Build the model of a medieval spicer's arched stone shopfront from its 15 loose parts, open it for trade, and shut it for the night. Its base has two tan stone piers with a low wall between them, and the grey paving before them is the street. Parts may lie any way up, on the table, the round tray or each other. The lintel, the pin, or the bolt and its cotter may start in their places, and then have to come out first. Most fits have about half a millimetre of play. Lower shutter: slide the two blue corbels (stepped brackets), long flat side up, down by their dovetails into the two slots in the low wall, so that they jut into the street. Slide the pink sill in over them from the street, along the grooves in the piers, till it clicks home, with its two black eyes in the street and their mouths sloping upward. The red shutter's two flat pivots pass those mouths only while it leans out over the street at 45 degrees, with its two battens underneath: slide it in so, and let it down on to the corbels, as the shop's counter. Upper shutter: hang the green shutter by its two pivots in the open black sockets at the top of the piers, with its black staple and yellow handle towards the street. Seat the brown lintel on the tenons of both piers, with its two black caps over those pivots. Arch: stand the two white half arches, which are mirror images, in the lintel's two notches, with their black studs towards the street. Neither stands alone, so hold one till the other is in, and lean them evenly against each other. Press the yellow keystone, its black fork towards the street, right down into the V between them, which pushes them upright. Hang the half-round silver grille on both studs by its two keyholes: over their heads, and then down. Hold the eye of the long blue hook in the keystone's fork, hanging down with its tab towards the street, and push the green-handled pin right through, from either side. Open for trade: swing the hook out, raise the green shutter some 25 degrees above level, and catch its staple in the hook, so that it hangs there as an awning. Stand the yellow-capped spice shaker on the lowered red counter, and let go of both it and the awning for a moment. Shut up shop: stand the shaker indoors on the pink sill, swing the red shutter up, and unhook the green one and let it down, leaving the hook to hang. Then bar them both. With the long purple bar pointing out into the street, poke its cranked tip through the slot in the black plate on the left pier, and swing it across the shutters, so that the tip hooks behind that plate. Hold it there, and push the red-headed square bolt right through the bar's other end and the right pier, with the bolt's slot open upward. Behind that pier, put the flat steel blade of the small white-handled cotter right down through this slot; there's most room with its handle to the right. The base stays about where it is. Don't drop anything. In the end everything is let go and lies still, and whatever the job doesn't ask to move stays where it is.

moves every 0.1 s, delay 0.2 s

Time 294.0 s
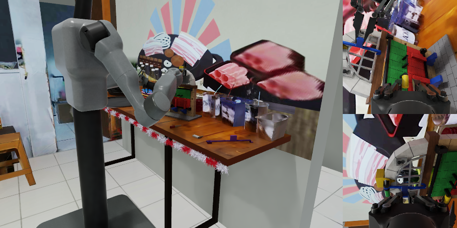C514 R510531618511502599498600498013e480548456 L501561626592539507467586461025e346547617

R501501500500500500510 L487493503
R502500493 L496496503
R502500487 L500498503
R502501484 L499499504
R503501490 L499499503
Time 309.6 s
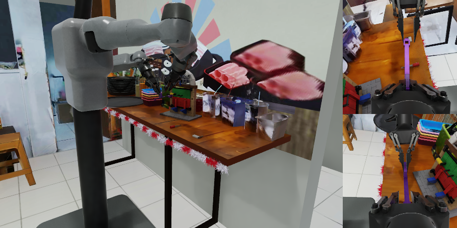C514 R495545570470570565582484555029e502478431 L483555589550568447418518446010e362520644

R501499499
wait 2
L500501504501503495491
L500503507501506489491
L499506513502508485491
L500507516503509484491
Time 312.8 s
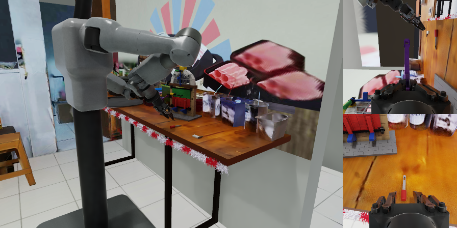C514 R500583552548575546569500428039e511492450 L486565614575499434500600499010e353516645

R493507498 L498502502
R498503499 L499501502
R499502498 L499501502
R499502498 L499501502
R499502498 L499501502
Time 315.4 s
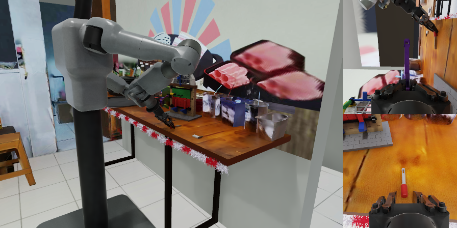C514 R502595555550575544565501424039e512500458 L486565614575500434500600499010e354514646

R500500501500500500467
R500500501500500500476
R501500501501500500492
R501500501501500500492
R501500500500500500492e501497503
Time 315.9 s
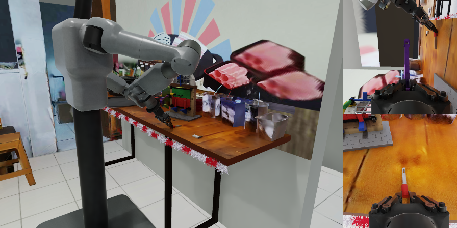C514 R502596555550575544565501424014e512500458 L486565614575500434500600499010e354514646

Re502497504
hold
hold
hold
R500491500
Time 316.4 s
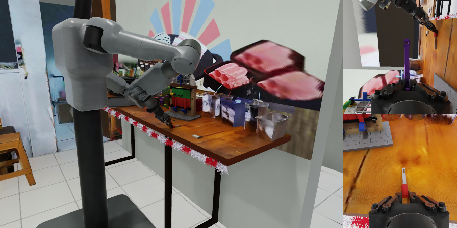C514 R503596555550574544565501424014e513499459 L486565614575500434500600499010e354514646

R500483500
R501471502
R503464503
R511455516502497499490
R518451527503495498490
R525447534504494497490
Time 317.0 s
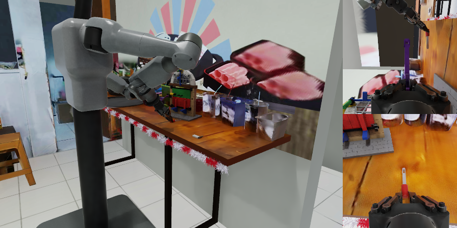C514 R502586556549575544566500425014e513494457 L486565614575500434500600499010e354514646

R524448534504493497490
R524452530504495497490
R522458526504496497490
R517467521503496498490
R514474516502497498490
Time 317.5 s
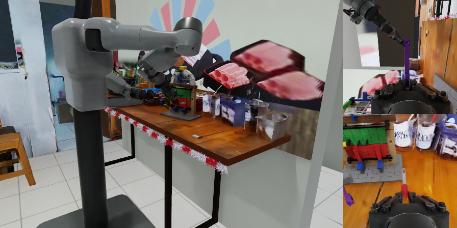C514 R512562571545572553575502434014e513483454 L486565614575500434500600499010e354514646

R509484509
R504493504
R500498501
hold
hold
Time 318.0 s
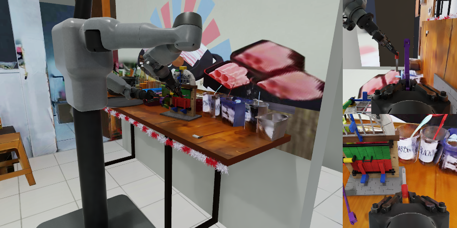C514 R515556575545570555577501436014e513480454 L486565614575500434500600499010e354514646

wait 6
L500500503
L499499505
L498499506
L499499504
L500500502e504492504
Le504493504
hold
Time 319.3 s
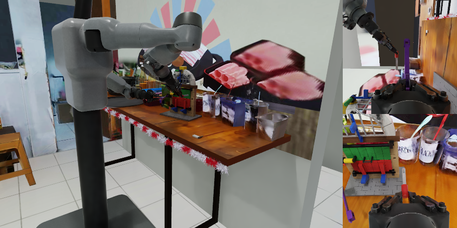C514 R515556575545570555577501436014e513480453 L485565616576499435500600499010e354513646

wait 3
L500500502
L501500504
L501500505
L502500505
L502500504e507492504
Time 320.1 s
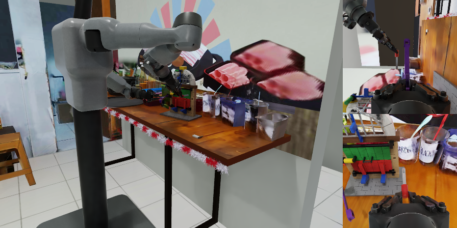C514 R515556575545570555577501436015e513480453 L485565617576500435500600499010e356511647

L502500504e508490505
hold
hold
L501500498
L501500498
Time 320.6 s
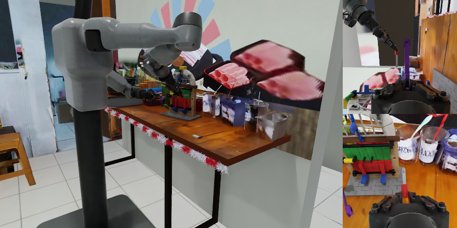C514 R515556575545570555577501436015e513480453 L485565620576500435500600500010e358509648

hold
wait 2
L506499498500492501491
L513499497500484500491
L513499495500481500491
L514499496500481500491
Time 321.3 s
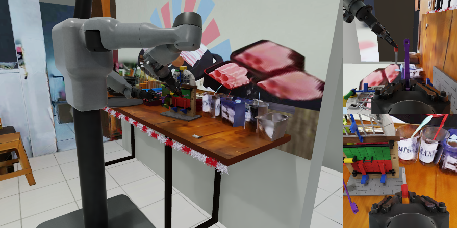C514 R515556575545570555577501436015e513480453 L489565619583500444500600500010e356509648

L514499497500482500491
L514498498499482500491
L514498500499481500491
L515499500500481500491
L515499502500481500491
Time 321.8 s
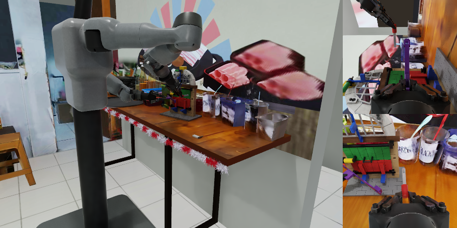C514 R515556575545570555577501436015e513480453 L496565619596500472500600500010e352512646

L514498503499482500491
L508498501499489500491e503516492
L507499501500491500491e503517492
L508499505500488499491
L509498503499489499491
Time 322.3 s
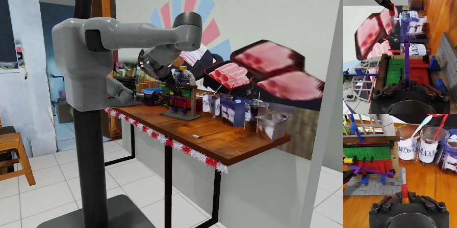C514 R515556575545570555577501436015e513480453 L503565620600501500499600500010e355520643

L505499501499494500491
L504499501500495500491
L504499503500493500491
L506499502500492500491e504519488
L506499502500492500491e503521485
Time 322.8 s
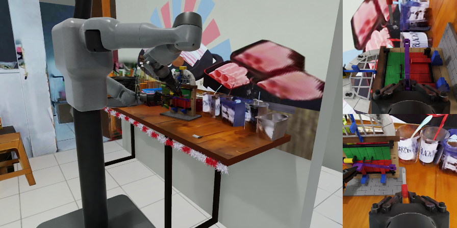C514 R515556575545570555577501436015e513480453 L506565622599500516500600500010e359526640

L505499502499492499491
L503499502500496499491
hold
L499499503
L499499502
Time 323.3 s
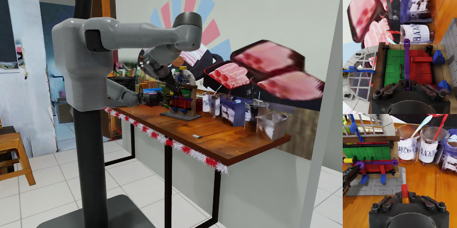C514 R515556575545570555577501436015e513480453 L508565622596500526500600499010e361533636

L499499502
hold
hold
hold
hold
hold
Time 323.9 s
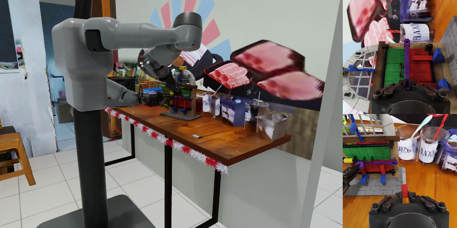C514 R515556575545570555577501436015e513480454 L508565622596500526500600500010e361534635

R502509512 L502500501500497500491
R503517524 L504500501500494499491
R501517521 L504499500500495499491e492532471
R499516518 L501500502499497499491e492521479
R501515517 L500500503
R501515517
R500512514
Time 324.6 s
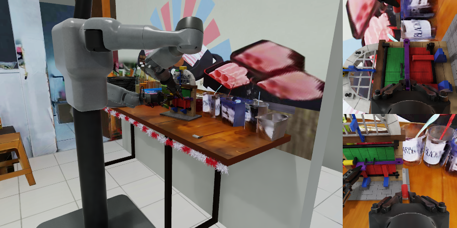C514 R517561584545570555576502436015e516482463 L509565623595499532501600500010e358542627

R500508508 Le493512486
R502505506 Le492514483
R504504506
R504503506
R503503506 Le495509488
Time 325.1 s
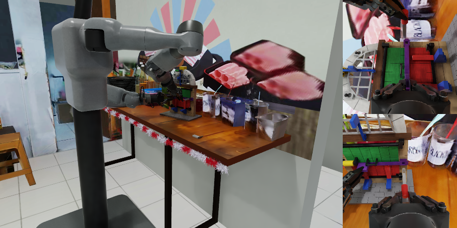C514 R518564589545570555577502436015e517484469 L509565623595499532501600500010e356545623

R503502506500501501490 Le494512484
R503502505
R503502506
R502502504 Le496509487
R501502502 Le496509487
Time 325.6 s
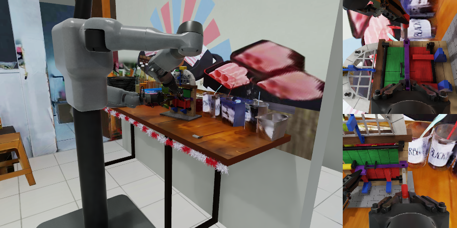C514 R520565592545570555576502435015e517484471 L509565623595499532501600500010e354548619

hold
hold
hold
hold
hold
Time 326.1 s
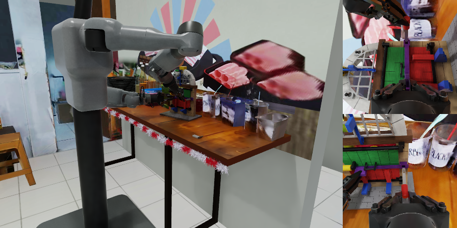C514 R520565593545570555576502435015e517484472 L509565623595499532501600500010e353550616

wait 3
R501501502
R503502503
R503502503500499499490
R502501501 Le497507488
Le497507488
hold
hold
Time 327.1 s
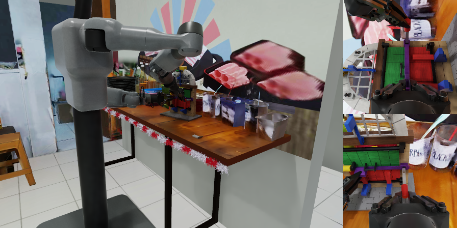C514 R521566594545570555577502436015e517485473 L509565623595499532501600500010e353551614

hold
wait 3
R501500502 L500501500501499501491
R503500503
R503500505
R503499505 Le496508484
